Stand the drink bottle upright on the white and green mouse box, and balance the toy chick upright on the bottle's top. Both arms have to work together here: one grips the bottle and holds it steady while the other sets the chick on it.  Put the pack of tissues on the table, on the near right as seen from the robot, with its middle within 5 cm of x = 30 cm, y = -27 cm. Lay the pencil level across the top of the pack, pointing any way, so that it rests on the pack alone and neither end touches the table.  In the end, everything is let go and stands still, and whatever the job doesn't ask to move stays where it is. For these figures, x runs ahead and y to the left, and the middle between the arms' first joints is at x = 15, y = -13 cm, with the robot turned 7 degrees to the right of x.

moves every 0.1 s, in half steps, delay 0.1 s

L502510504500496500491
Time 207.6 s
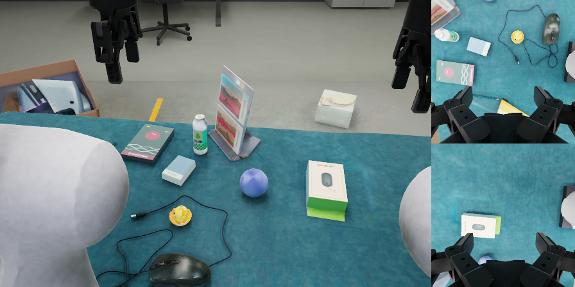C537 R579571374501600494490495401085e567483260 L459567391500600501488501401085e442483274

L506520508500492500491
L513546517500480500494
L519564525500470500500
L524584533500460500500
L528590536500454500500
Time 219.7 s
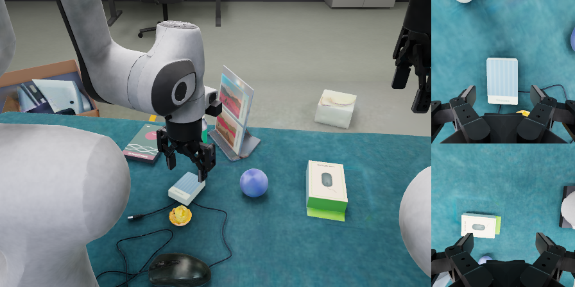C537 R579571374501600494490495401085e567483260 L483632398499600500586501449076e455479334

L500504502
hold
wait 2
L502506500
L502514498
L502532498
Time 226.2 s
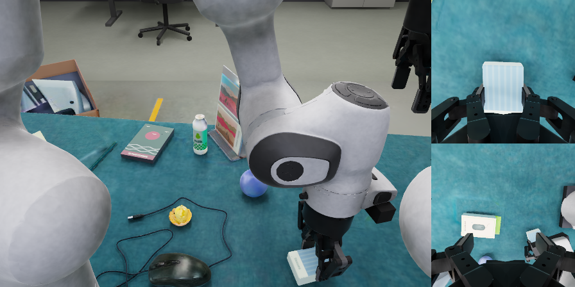C537 R579571374501600494490495401085e567483260 L544636342501600500522500403046e475484332

L508520494500504500490
L508516498
L506514500
L504510498
L504510498
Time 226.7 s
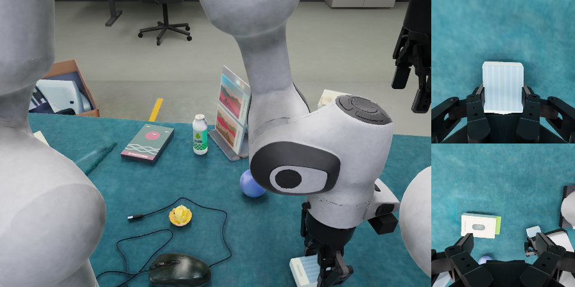C537 R579571374501600494490495401085e567483260 L545640340500600500521500402046e479486335

L502510504
L502514502
L502510500500502500526
L502502502500502500526
L502500502502500500526
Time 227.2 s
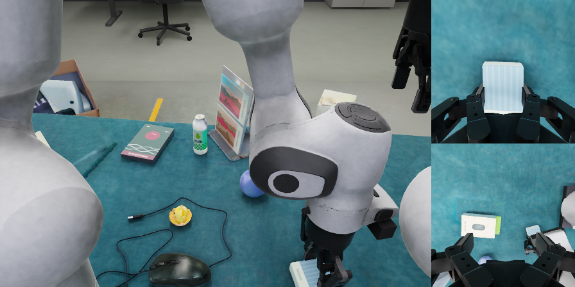C537 R579571374501600494490495401085e567483260 L546642340501600500520500402053e481487336

L500500500500500500519
L500500500500500500511
hold
hold
hold
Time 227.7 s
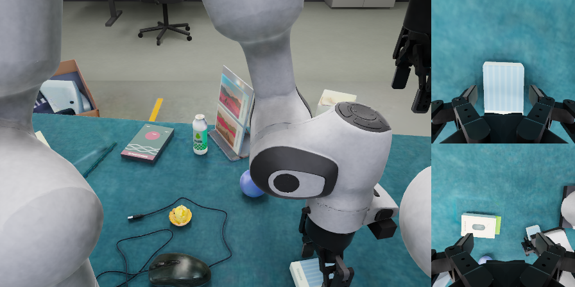C537 R579571374501600494490495401085e567483260 L546642340501600500520500402072e479486335

hold
L500486500
L500472500
L485450511500496502500
L469440518500492502500
L434448544500486504460
L409462561498482506460
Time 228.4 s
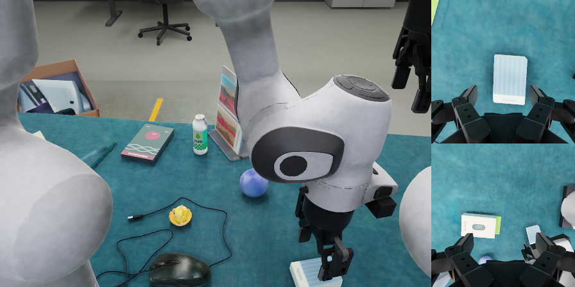C537 R579571374501600494490495401085e567483260 L540631345499600501526501404069e471481327

L394476572496480506463
L398480572496478504473
L396486572498476504482
L396488574498476506492
L394492576496474506500
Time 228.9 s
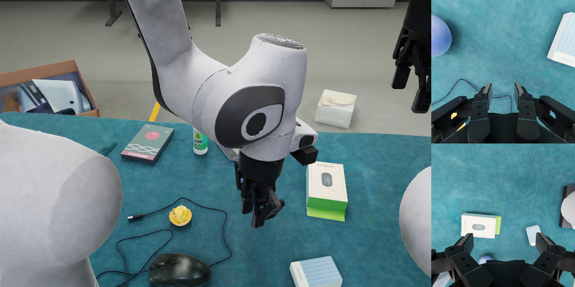C537 R579571374501600494490495401085e567483260 L511626365494600498547501412032e461476315

L396492576496474506500
L394494576496474506500
L394496574496474506500
L396498576494474506500
L396502578494474504500
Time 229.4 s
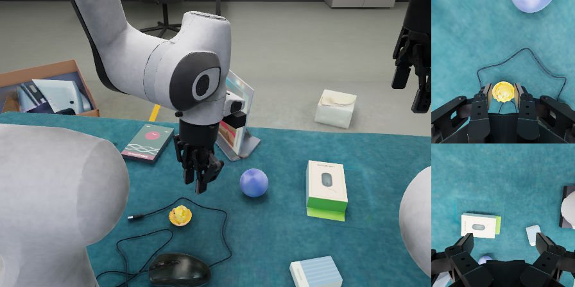C537 R579571374501600494490495401085e567483260 L483625385490599492569501427032e455476320

L396504578494474504500
L396504576494474504500
L396506574492474506500
L396508576492474504500
L396512576494474504500
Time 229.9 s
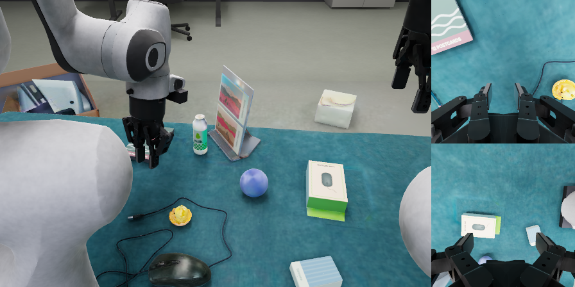C537 R579571374501600494490495401085e567483260 L454626405490598483585500447032e448480335

L394512576494476504500
L398518570494478504500
L402522570494478502500
L419528555494484502500
L432528544494488502500
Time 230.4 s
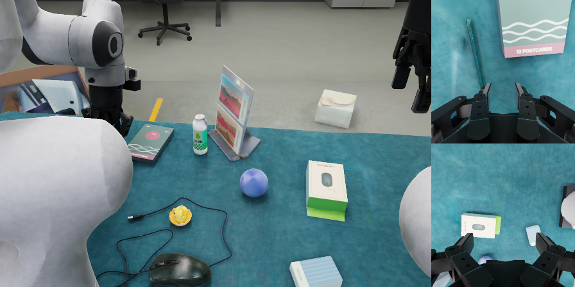C537 R579571374501600494490495401085e567483260 L430630422492597478594500465032e440486350

L463526522498492502500
L481522509498494500500
L496512498
hold
hold
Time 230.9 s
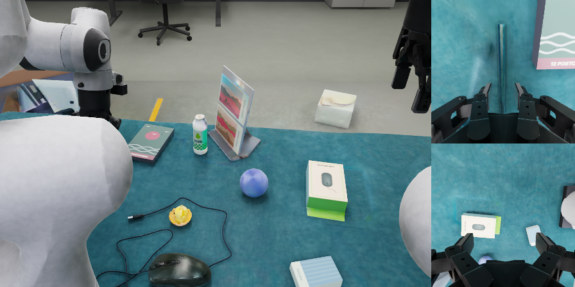C537 R579571374501600494490495401085e567483260 L422636426492597475595500470032e436492358

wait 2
L498504498
L496510496
L498510496
L498512498
L496512498
L496510498
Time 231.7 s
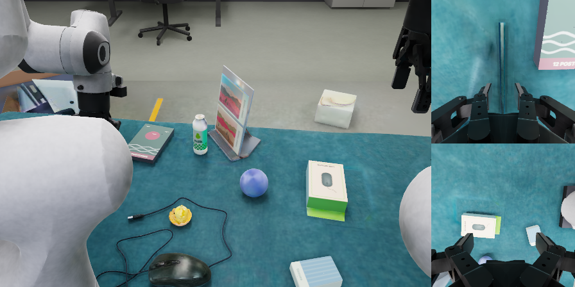C537 R579571374501600494490495401085e567483260 L422638425493596475596500471032e436492359

L496512498
L498512498
L498512498
L498512498
L498512498
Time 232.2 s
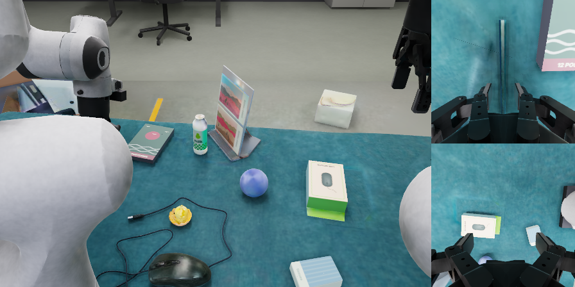C537 R579571374501600494490495401085e567483260 L421640425493596475596499470032e436493360

L498510498
L498514500
L498514500
L498512500
L498504502502500502468
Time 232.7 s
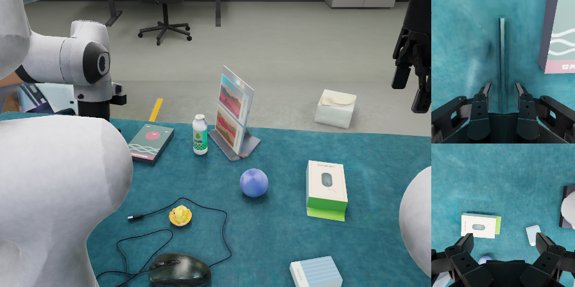C537 R579571374501600494490495401085e567483260 L421643424493596475596499470032e436494361

L498500502502500502468
L500502500502500500471
L500502500500500500481
L498502500500500500490
L498502500500500500492
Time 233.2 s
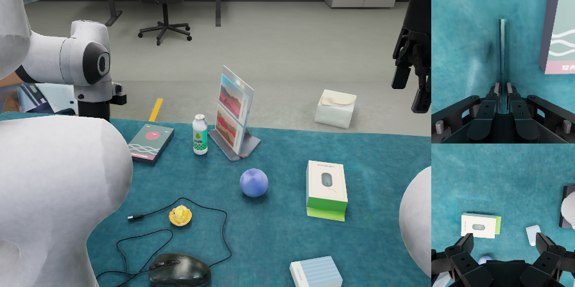C537 R579571374501600494490495401085e567483260 L421642424492597475596500471008e436493360

L498502500500500500492
L498502500500500500492
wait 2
L500492500
L500484500
L500456500
L502434498
L523434485
L542450469500496500492
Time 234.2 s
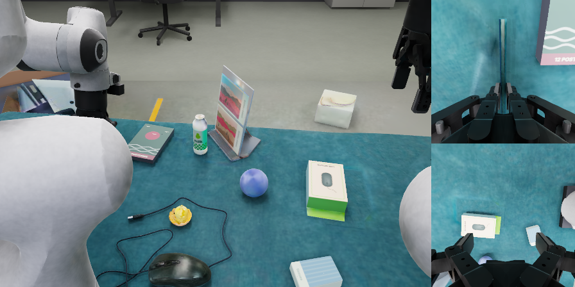C537 R579571374501600494490495401085e567483260 L421634424492597476596501471008e437490355

L573468450500494500492
L587468439500492500492
L604472428500490500492
L608476426500490500492
L610484423500490500492
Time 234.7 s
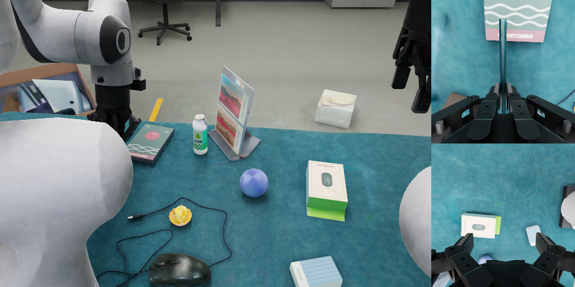C537 R579571374501600494490495401085e567483260 L445625408494597475597500478008e445481340

L610486423502490500492
L608490424502490500492
L610490423500488500492
L610492423500488500492
L608494426500488498492
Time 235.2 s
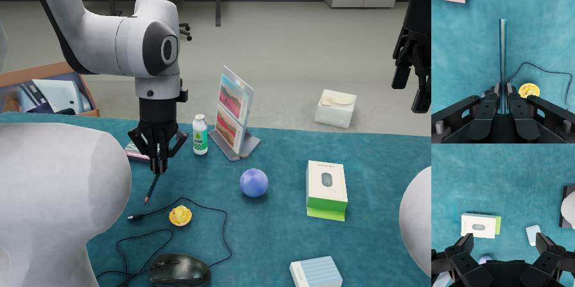C537 R579571374501600494490495401085e567483260 L474623388496597474599501487008e453477326

L608496424502488500492
L608498424502488500492
L610500423500488500492
L608502424500488500492
L606506428500490500492
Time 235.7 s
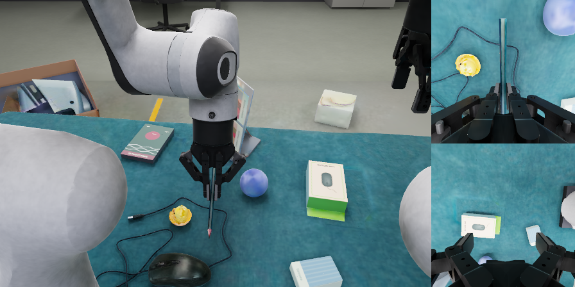C537 R579571374501600494490495401085e567483260 L503623368499597474600501498008e459477319

L610508425500490500492
L610512425500488500492
L608514428500488500492
L604520428500490500492
L600524432500492500492
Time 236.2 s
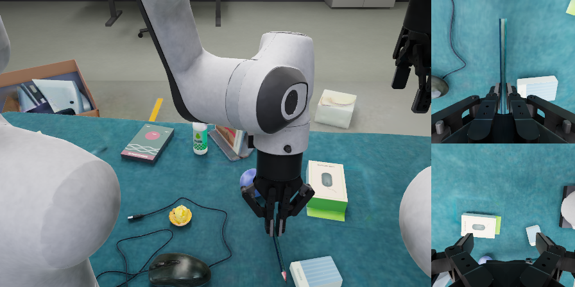C537 R579571374501600494490495401085e567483260 L532627348501597474600500507008e466479323

L577530449500494500492
L560534462500494500492
L527534484
L512532493
L500520500
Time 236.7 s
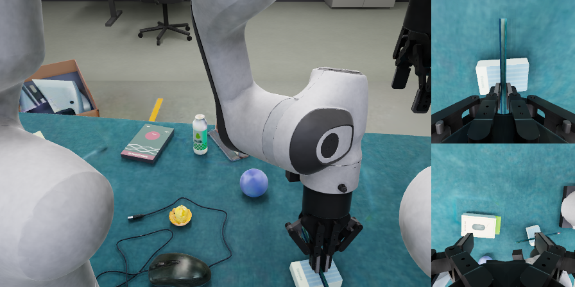C537 R579571374501600494490495401085e567483260 L545636339503597474599500511008e475484334

L500512500
hold
hold
hold
hold
L500498500500500500520
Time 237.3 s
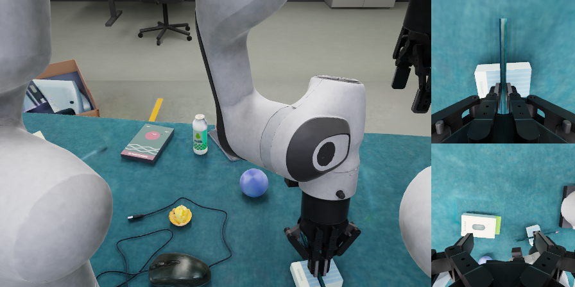C537 R579571374501600494490495401085e567483260 L545637340503597474599500511008e476485335

L500498500500500500520
R492504500500498500483 L500486500500500500519
R484508501500498500483 L498474500500500500510
R460518500500494500486 L475458512496490500500
R444526501500490500495 L449452521492482498500
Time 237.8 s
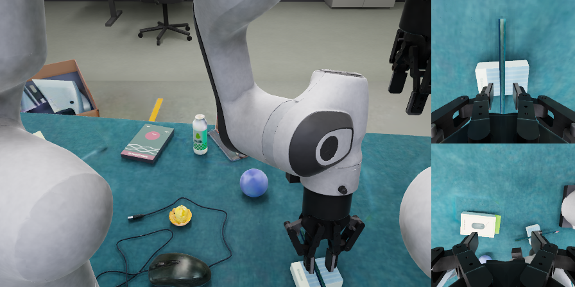C537 R575573374501600494493495400068e567483261 L544632340503596474599501515028e473483331

R422536501502486500500 L416458541488476497538
R412542501502484502500 L405466550484470495538
R404546502502480502500 L401476558482466493535
R404548504500480502500 L404480564483464491526
R404548504500480502500 L410484567483464491517
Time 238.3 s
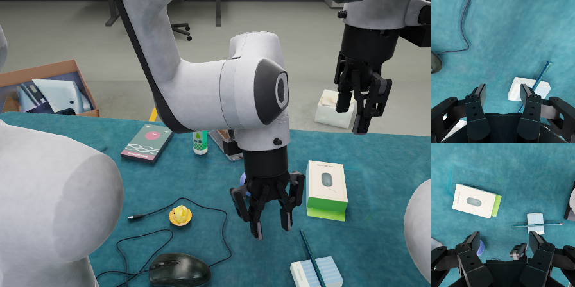C537 R552583374502600496510496401068e569481265 L520624355517592464590501544058e461477320

R404548502502478500500 L412486569483464489508
R404548502502478500500 L418488575483462487500
R404548502500478502500 L420490579485460485500
R408550503500478502500 L429492584485462485500
R408548505502476502500 L433494590487462485500
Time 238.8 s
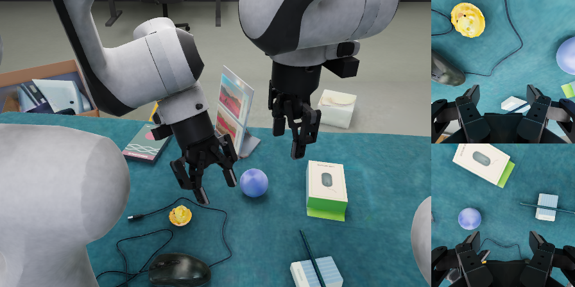C537 R527596374502600497532497405068e567477280 L497621375541583462567501574066e454477326

R406550502502476502500 L440496596489462483500
R406552504500478502500 L442496596489462481500
R408554505500478502500 L450498601491462481500
R408556505500478500500 L454498609493462480500
R412556501502480500500 L465498612495464482500
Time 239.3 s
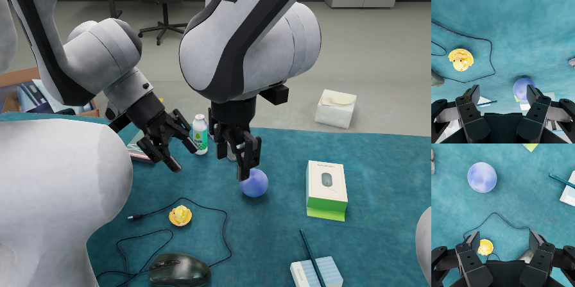C537 R503610374501600499553498415068e560477301 L481621402565571475535500594066e445483343

R412558503502480500500 L467500612495464482500
R422558505500482502500 L479504613497466482500
R430558506500486502500 L487506611497468482500
R450550505500488500500 L500510594499476486500
R464544502502490500500 L509508578501482490500
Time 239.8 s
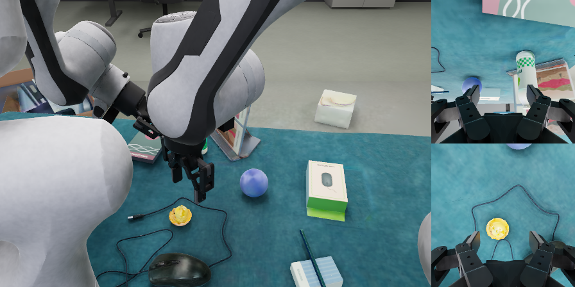C537 R483625374500600499566499425068e552482321 L475622431580560495506501600066e439491357

R482530503 L517508545500488492500
R494520502 L517508523500492496500
R500510500 L510504507
L504500504
hold
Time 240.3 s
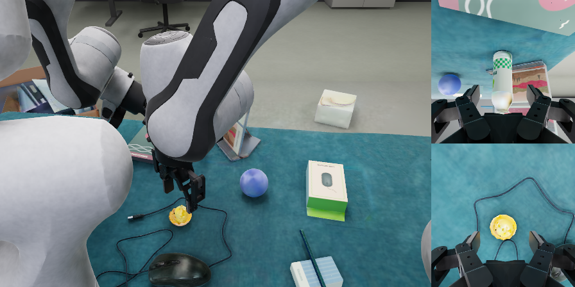C537 R481629374500600500567500426068e549486328 L478624437582558500499501600066e438495362

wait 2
R498510502 L508504502
R498516502500498500500 L518510499
R496534502 L538526498
R496546502498500498500 L550536499
R498544502 L546534501
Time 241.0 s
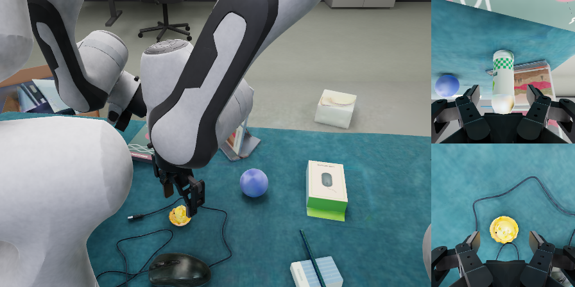C537 R481634374500600500568500427068e547488331 L483627436582558500499501600066e439496363

R498532504 L534524504
R500514504 L518512505
R500510498 L512510501
R498506500500500500460 L506506502502500500460
R500502502500500500460 L502502502502500500460
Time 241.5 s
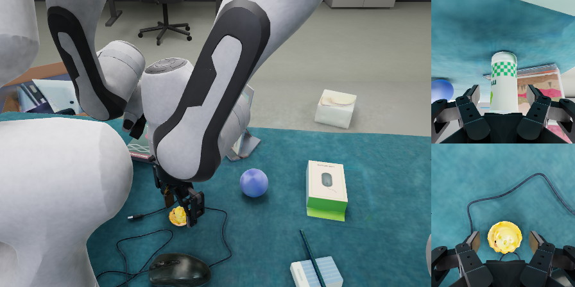C537 R481641375501600499568499427065e544491336 L490632436582558500499500600062e441499367

R500500502500500500460 L502500502500498500460
R500498500500500500460 L502500502500500498460
R500500500500500500460 L502500500500500500460
R500500498500500500460 L500500500500500500464
R500500498500500500460 L500500500500500500464
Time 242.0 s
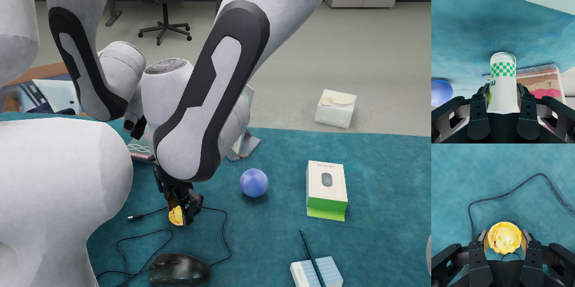C537 R481641375501600499568499426044e544491335 L491632436582558501499500600036e441499367

R500500498500500500460 L500500500500500500464
R500490500
R500480500
R502450500500504500490
R506430500500508500490
R512406499500512500490
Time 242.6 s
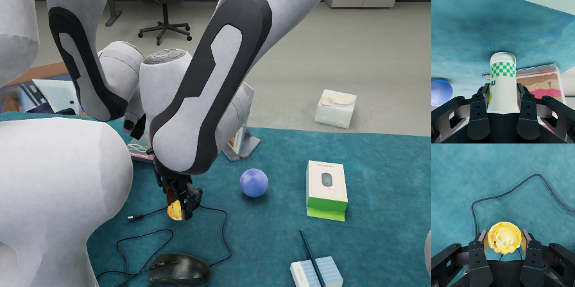C537 R481632375501600500565499424044e547487329 L491632436582558501499500600036e441499366

R516396499498516500490
R524390503498518500490 L500486500
R530390504498518500490 L500472500
R543398508500518500490 L509436481500502500490
R549402509500518500490 L518414463500504498490
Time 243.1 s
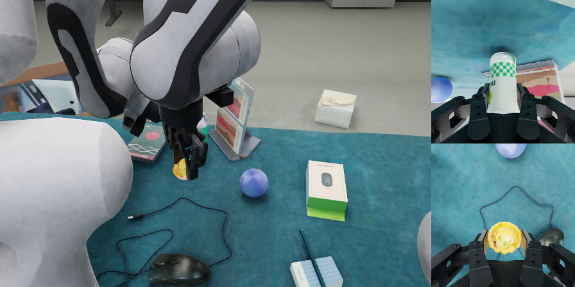C537 R487604377501600500551500414044e557478308 L491626436582558501500500600036e442495361

R561410512498520500490 L540412430498506500490
R567414514498522500490 L555426411498506500490
R577424519498520502490 L576446399500508500490
R583432519500520502490 L583456405502506500490
R591448523498520500490 L593472414500506500490
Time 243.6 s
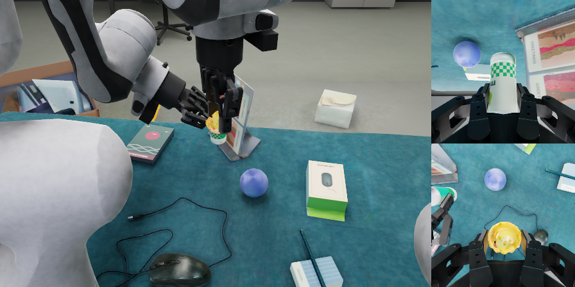C537 R506582382500600500533500405044e564476289 L507608414582557494507500600036e449482342

R596456524498520500490 L602478422500506500490
R600470526500520500490 L615488439500506500490
R604476526500520500490 L621494449500506500490
R604496524500520500490 L626506467500506500490
R604506528500520500490 L627514480500506500490
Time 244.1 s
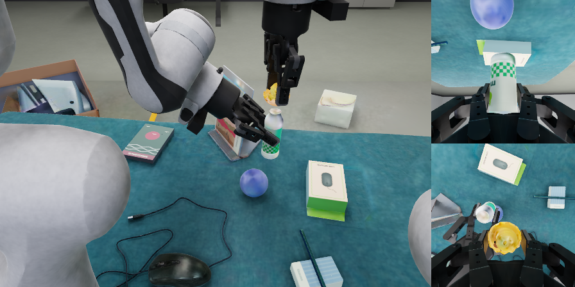C537 R533575389500600499512499401044e567476282 L537606396581558488514500599036e458481336

R602528528500518500490 L624528497500506498490
R594540527500518500490 L620538503500506498490
R574560524500516500490 L589548511
R559570521500514500490 L565552512502502500490
R533564512502510500490 L529544508
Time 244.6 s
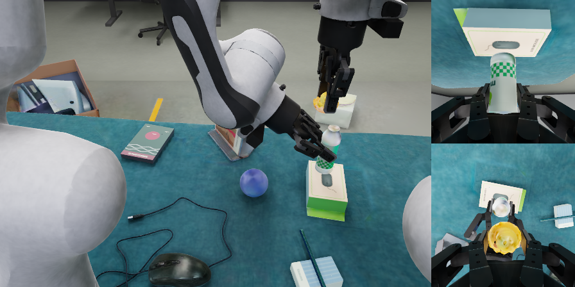C537 R556587395500600498495498400044e567476287 L564617396580558484519500598036e466489350

R518554507502508500490 L512534505
R504534502 L500518504
R502524502500502500490 L500510502
R502510504 L502504502
hold
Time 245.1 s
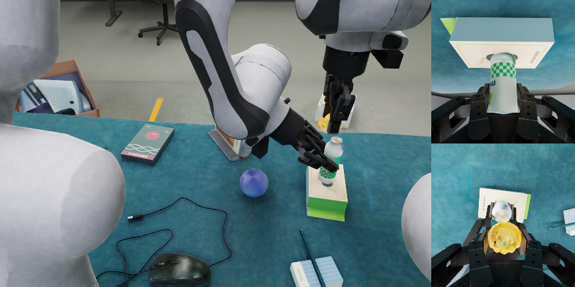C537 R559597396500600499491499400044e568475294 L565622397580558484519500598036e469493356

hold
hold
hold
R504502502
R510504501
R510506501
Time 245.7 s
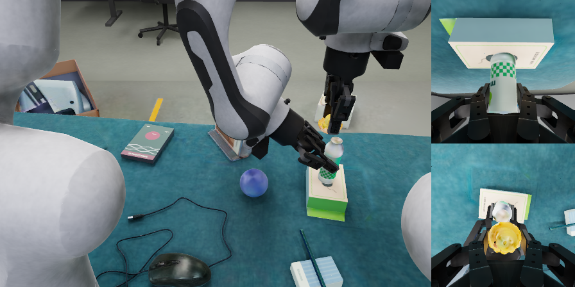C537 R559597397500600499491499400044e568475295 L565622397580558485519500598036e469493356

R510508501
R510508501
R508506502
R508508502
R508510502
